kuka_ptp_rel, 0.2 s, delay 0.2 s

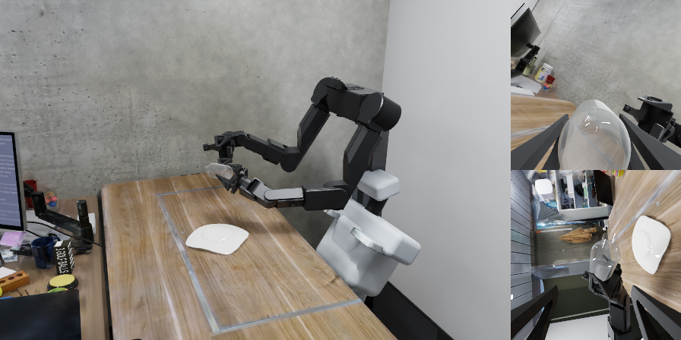R joints -29 9 -10 -86 -88 -33 73, 542 -168 249, 50 86 -11, -13 -5 -99, 84. L joints 30 0 -18 60 51 -39 -4, 572 -22 230, 63 -70 34, -74 -40 54, 57. Camera 1015 1635 858, -31 -89 -34, -94 33 0

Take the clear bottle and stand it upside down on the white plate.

R: PTP_REL {A1 0.39, A2 1.67, A3 -0.69, A4 0.40, A5 -1.62, A6 0.21, A7 1.25}
R: GRIP(84.7)
L: PTP_REL {A1 1.19, A2 -2.95, A3 -0.08, A4 1.23, A5 1.36, A6 2.67, A7 -7.74}
L: GRIP(52.2)
